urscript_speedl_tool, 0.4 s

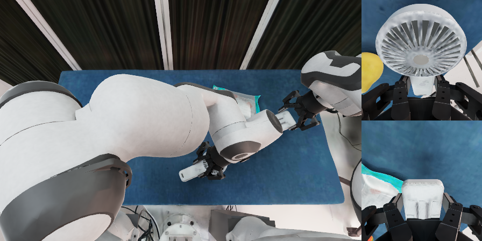R 393 730 287, -31 94 -11, 39 2 -92, 63. L 65 764 112, -52 82 -23, 39 -2 -92, 38. Camera 857, 0 93 36, 100 1 0

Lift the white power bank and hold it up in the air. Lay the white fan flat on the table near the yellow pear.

speedl(in_tool([0.001, -0.001, 0.001, 0.00, 0.00, -0.01]), a=5) # right
rq_move(186) # right
speedl(in_tool([0.034, 0.001, 0.043, -0.01, 0.00, 0.01]), a=5) # left
rq_move(254) # left
